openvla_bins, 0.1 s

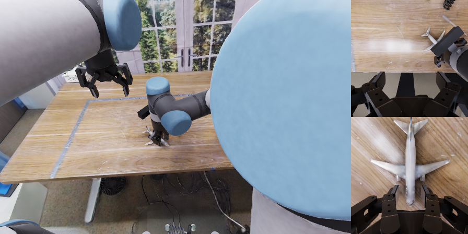R -55 99 723, 1 69 73, 64 -56 52, 38. L -202 -72 521, 1 69 72, 100 -6 5, 85. Camera 623, -1 -69 -72

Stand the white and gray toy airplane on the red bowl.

128 128 128 128 128 128 101 128 128 128 128 128 128 254
